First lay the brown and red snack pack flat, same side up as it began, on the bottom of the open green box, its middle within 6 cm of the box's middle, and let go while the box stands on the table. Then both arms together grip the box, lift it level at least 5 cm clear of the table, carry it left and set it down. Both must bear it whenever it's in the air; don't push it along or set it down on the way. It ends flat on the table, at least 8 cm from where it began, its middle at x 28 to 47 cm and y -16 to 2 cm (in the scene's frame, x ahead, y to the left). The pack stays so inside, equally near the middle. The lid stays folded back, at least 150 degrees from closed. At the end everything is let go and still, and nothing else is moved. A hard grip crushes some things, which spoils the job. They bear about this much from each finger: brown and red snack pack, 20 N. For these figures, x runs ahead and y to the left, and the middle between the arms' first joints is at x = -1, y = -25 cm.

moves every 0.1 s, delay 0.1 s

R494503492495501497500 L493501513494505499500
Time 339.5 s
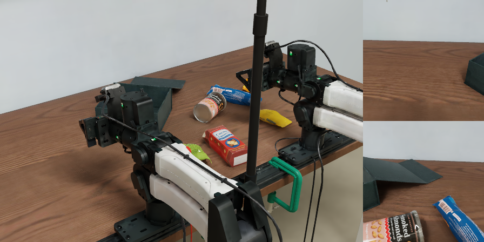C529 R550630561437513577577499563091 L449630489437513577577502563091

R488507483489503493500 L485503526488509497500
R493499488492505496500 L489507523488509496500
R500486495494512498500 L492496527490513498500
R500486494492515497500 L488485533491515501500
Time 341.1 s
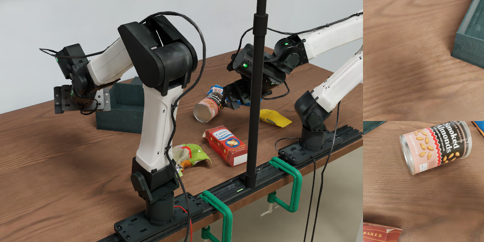C529 R538643538461566564582495556091 L432638519475563573596510525091

R484492486491507504500 L483488529494512502500
R483497482488507503500 L483488531494513502500
R485500478486507500500 L483490535491515500500
R485498481489506502500 L485489531495512501500
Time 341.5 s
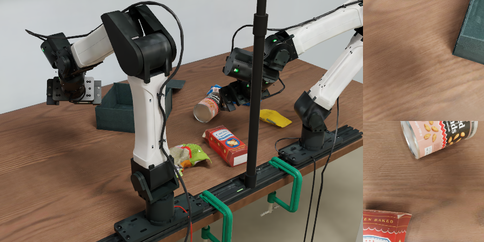C529 R537645534469574560586494551091 L426639527485574565599508513091

R485501478487506501500 L484490533495513502500
R487504475486506499500 L486491536491515500500
R487501480488505501500 L487491534495513501500
R489503480488505501500 L488494533496513501500
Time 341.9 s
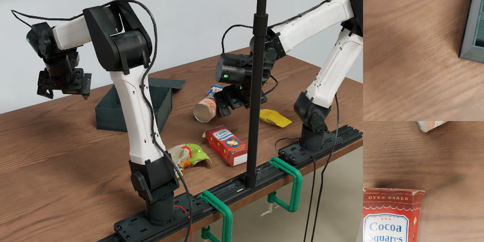C529 R535648528477583552588494548091 L420639535495582556600505501091

R490503480488505500500 L490493529494512500500
R489504479489504498500 L487493533495512501500
R490501484492503500500 L492495525498509502500
R490500486493503501500 L493496521499508502500
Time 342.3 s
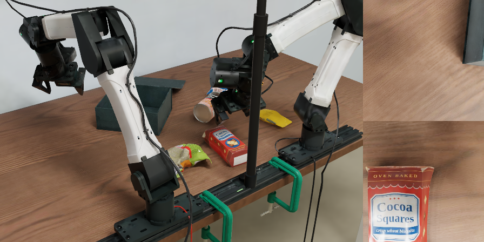C529 R535652523484589543589494544091 L417639542503587548600502491091

R491499487494503501500 L494495518497507501500
R491499487495502501500 L493496520498507502500
R491499488495502502500 L494498518498506502500
R491498489496502502500 L496499515498506502500
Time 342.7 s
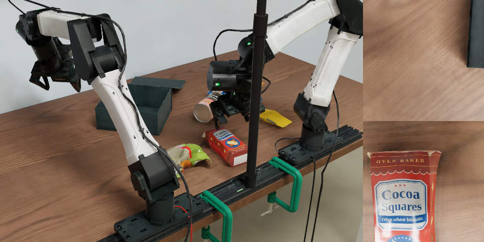C529 R535654520487591539590495543091 L414639546507590544599500485091

R492498490496502501500 L495498515498505502500
R492498490497501501500 L495499515499505502500
R491498490497501502500 L496500515499505501500
R491496492497501502500 L498500512499504501500
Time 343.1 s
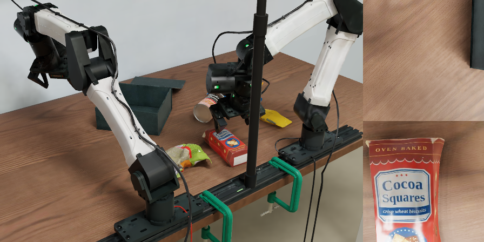C529 R535655517489593536591495542091 L413638549509591540598498481091

R491495494498501502500 L498501511501503502500
R491494496 L501499507501503502500
R490494496500501503500 L502497506
R491493497500501503500 L502499505
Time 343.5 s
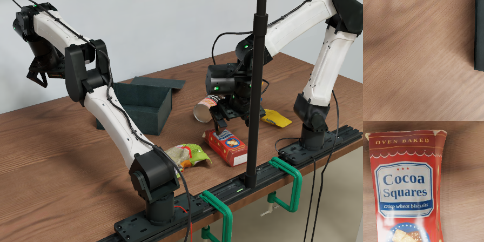C529 R535656516489593534591495542091 L411639550509591540598499480091

R491493497 L503501505
R492495498 L503501504
R496497499 L501501503
hold
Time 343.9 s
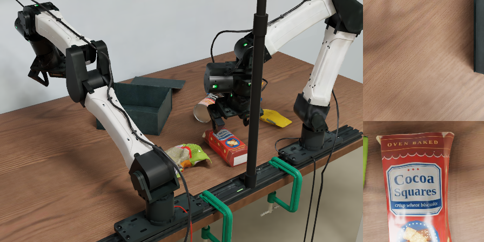C529 R533655516488593534591497541091 L412639552509591540598500478091

hold
hold
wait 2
R498513502 L499500500500500500500
R497524502501498500500
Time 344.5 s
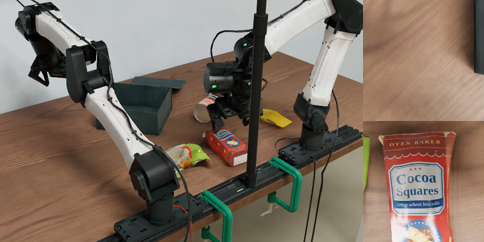C529 R533655515487593533591498541091 L412639552509591540598500478091

R500531504
R510527505501498495500
R510523506501498496500
R507522505501498497500
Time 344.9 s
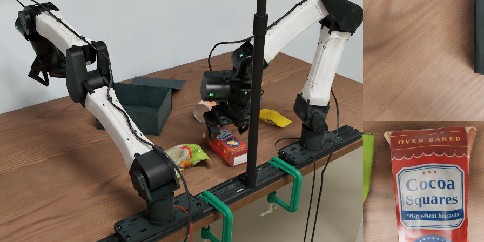C529 R530661515485593533591500541091 L412639552509591540598500478091

R508524505501498496500
R510522505501499495500
R510519505501499496500
R509517505501499496500
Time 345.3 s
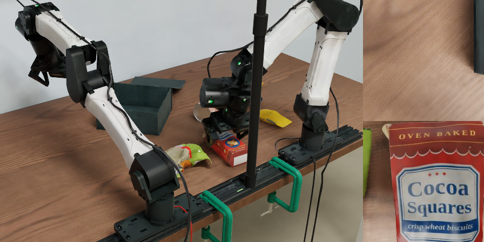C529 R529665515484593533591500542091 L412639552509591540598500478091

R509517505501499497500
R508517505501499497500
R508516505500499497500
R508513504500499497500
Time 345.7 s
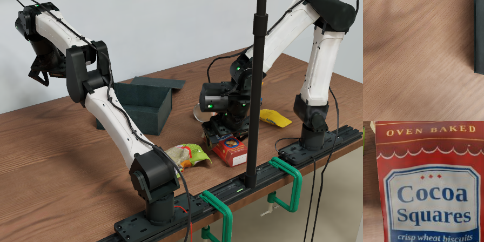C529 R529668515485593534591500542091 L412639552509591540598500478091

R509511504500499497500
R510509504500499497500
R510509504500499497500
R510509504500499496500
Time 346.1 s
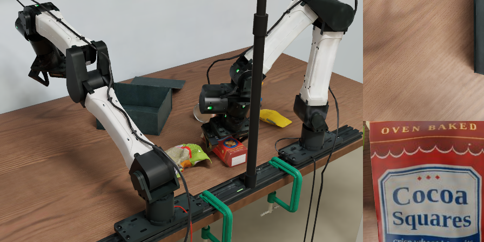C529 R529669515484593534591500542091 L412639552509591540598500478091

R510509504500499496500
R508507503
R505504502
R502502501
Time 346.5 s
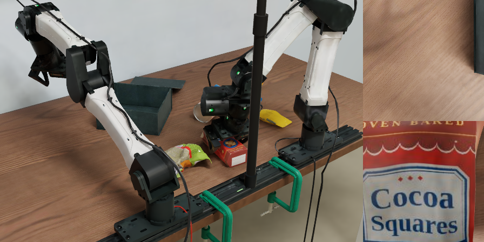C529 R531671516487593534590497543091 L412639552509591540598500478091

hold
hold
hold
hold
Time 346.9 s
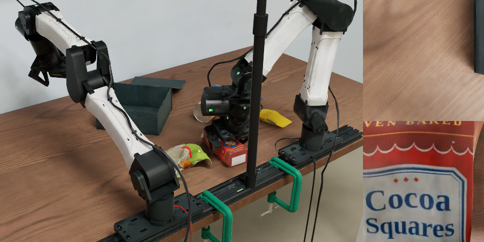C529 R531671516487593534590497543091 L412639552509591540598500478091

R500500500500501500495
R500500500500501500495
R500500500500501501495
R500500500500501501495
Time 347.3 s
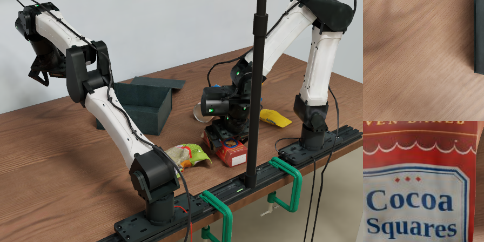C529 R532671516487593534590496543086 L412639552509591540598500478091

R500500500500501500495
R501499500500500500495
R500499500500500500495
R500499500500500500495
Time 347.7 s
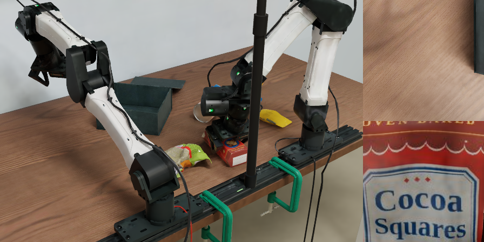C529 R531671516487593534590497543079 L412639552509591540598500478091

R500499500500500500495
R500499500500500500495
R500499500500500500495
R500499500500500500495
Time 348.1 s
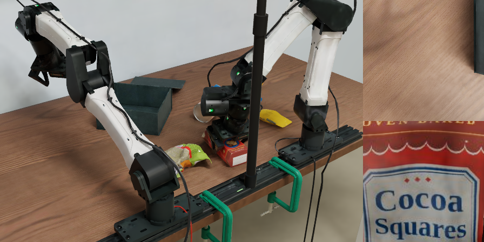C529 R531671516487593534590497543073 L412639552509591540598500478091

R500499500500500500495
R500499500500500500495
R494484498499500503508
R487469497498500506500
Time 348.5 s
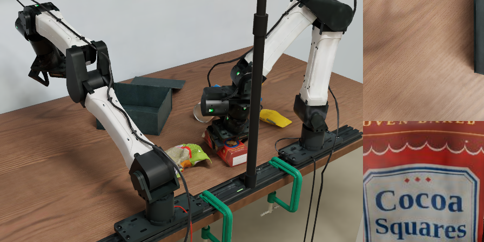C529 R532671516488593534590496543073 L412639552509591540598500478091

R483447497498500508500
R478432496498500510500
R477430505499495506500
R476435514500489503500
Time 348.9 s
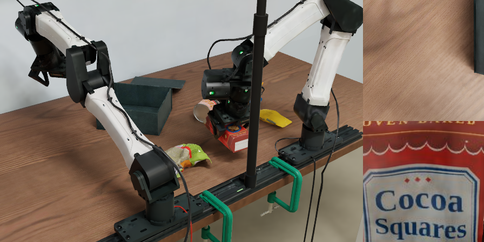C529 R532657516488594533590496543073 L412639552509591540598500478091

R468456521501484502500
R461473522501481502500
R459484522501480501500
R457491522500479500500
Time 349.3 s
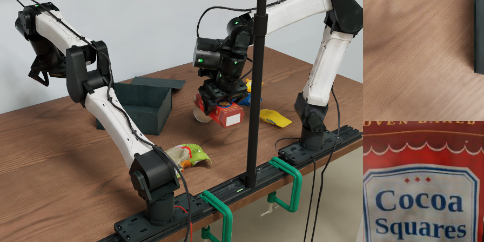C529 R524644524485594532586497550073 L412639552509591540598500478091

R456493522500479501500
R455494523500479501500
R455495522500479501500
R455495523500480502500
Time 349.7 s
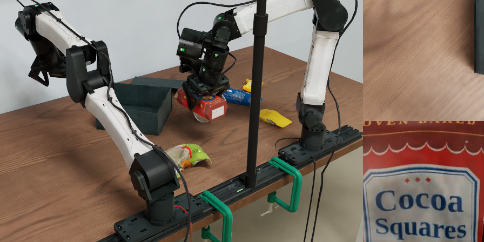C529 R512645532481594528578496563073 L412639552509591540598500478091

R454494523500480503500
R466493514501484503500
R465493514501484503500
R461493517500484503500
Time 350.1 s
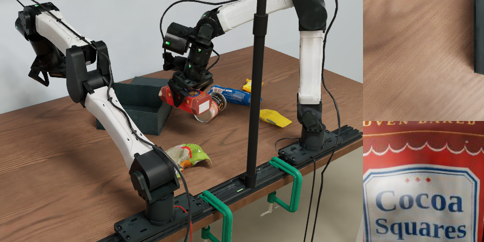C529 R502645539478594525568496573073 L412639552509591540598500478091

R454494524500483503500
R466495517500486503500
R466495515501485503500
R461493518501484504500
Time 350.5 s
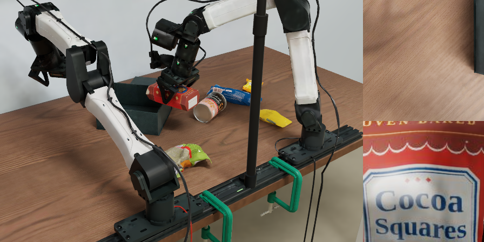C529 R493646546476595521559497580073 L412639552509591540598500478091

R454494524500483504500
R456496525500483503500
R457497524500482502500
R459497521500482502500
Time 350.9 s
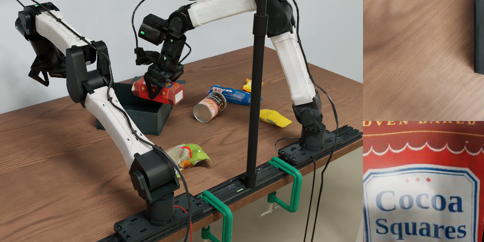C529 R481646554473594519549497587073 L412639552509591540598500478091

R467496514500485503500
R472496512500487503500
R474495510500488503500
R474495511500489504500
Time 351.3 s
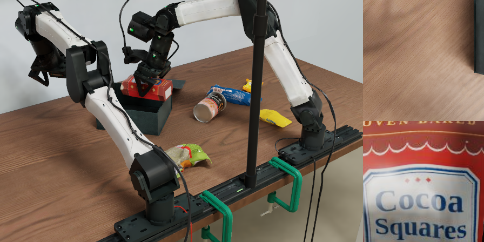C529 R473646560471595515539497592073 L412639552509591540598500478091

R478497509500490503500
R481497507499492503500
R482497506500493503500
R484497505500493503500
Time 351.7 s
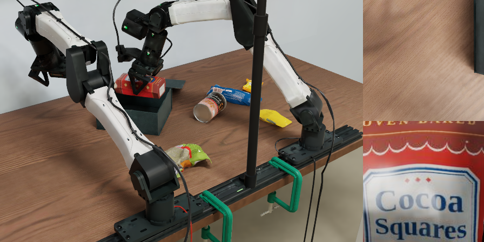C529 R468646563470594513533498595073 L412639552509591540598500478091

R485497505500494503500
R485497505499494503500
R485498506499494503500
R488498504499495503500
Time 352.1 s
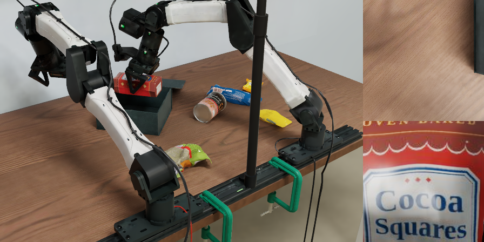C529 R465646565469594512529498596073 L412639552509591540598500478091

R490498501500496503500
R492497500500496502500
R492497499500497503500
R492497499500497503500
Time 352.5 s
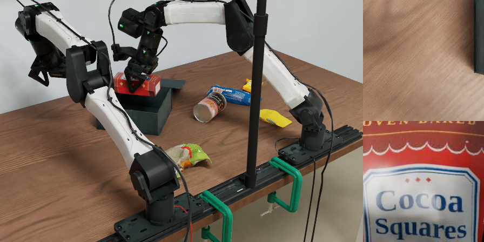C529 R464646566469595511528498596073 L412639552509591540598500478091

R492498499500497503500
R492498499500497503500
R493499500
R496499500
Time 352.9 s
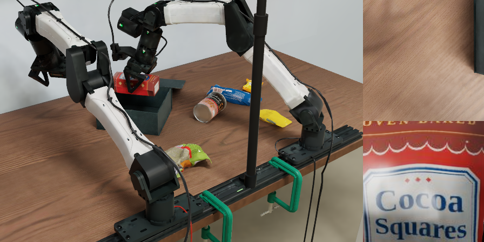C529 R463646565468594510526498597073 L412639552509591540598500478091

R498499500
hold
hold
hold
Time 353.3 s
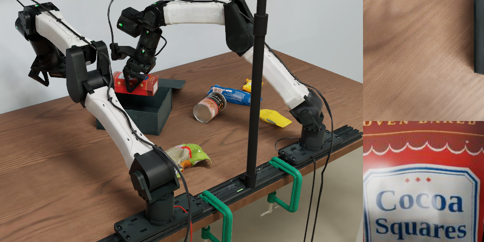C529 R462646565466594510525499597073 L412639552509591540598500478091

hold
R500515500
R501529500
R507545497498501496500
R512546495497501494500
R509538496498501496500
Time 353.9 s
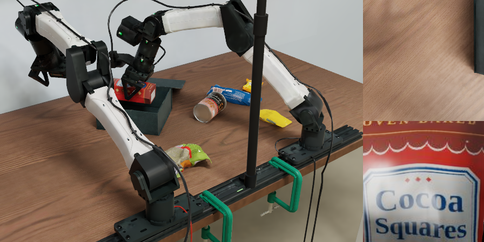C529 R460653566464592511525498597073 L412639552509591540598500478091

R510530496498501496500
R511529495498501495500
R510528496498501496500
R510528496498501496500
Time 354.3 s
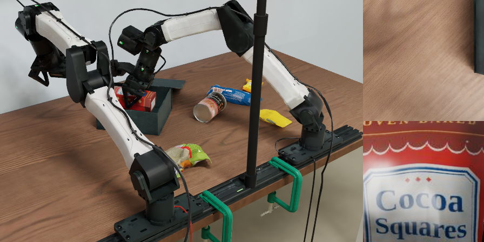C529 R460659566463592511525498597073 L412639552509591540598500478091

R511528496498501495500
R511525496498501495500
R510522496498501496500
R510521496498501496500
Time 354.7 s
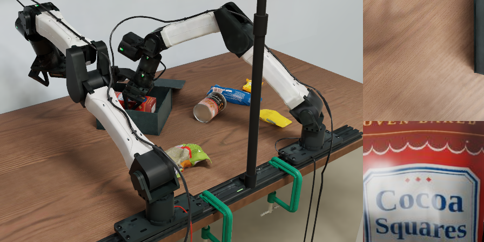C529 R460665567463592511525498597073 L412639552509591540598500478091

R511521496498501496500
R511522496498501496500
R511519496498501495500
R511516496498501495500
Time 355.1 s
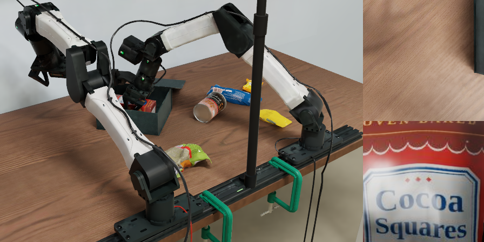C529 R460667567463592511525498597073 L412639552509591540598500478091

R510513496498501496500
R510511496498501496500
R510511496498501496500
R510511496498501496500
R509510496498501497500
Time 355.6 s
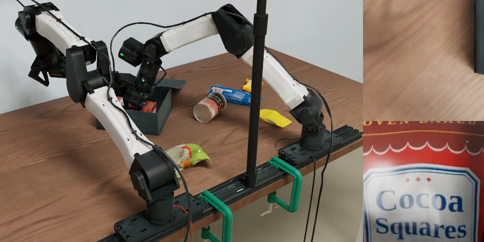C529 R461669566464593511525498597073 L412639552509591540598500478091

R507506498
R503502499
R503502499
R503502499
R503502499
R503502499
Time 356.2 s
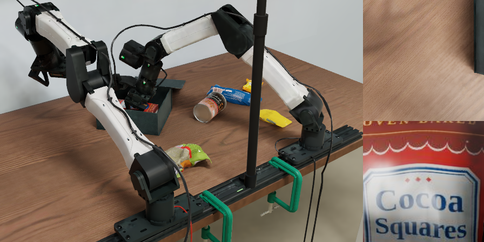C529 R462670566466593510525499597073 L412639552509591540598500478091

R503502499
R503502499
R503502499
R503502499
R503502499
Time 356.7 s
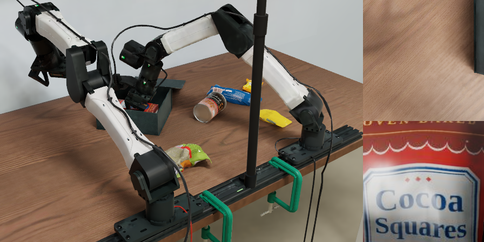C529 R462670566465593510525499597073 L412639552509591540598500478091

R502502499
R502502500
R501501500
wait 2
R500501500500500500518
R500501500500500500518
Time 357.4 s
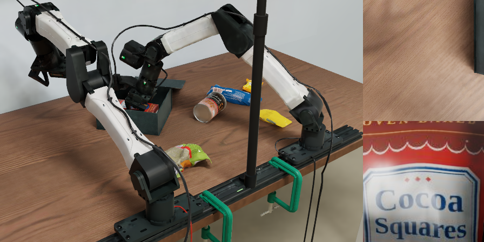C529 R463671565466594510525499597077 L412639552509591540598500478091

R498498501501499500509
R492493503502499503500
R491492503502498503500
R492493503502499503500
R485480506504499506500
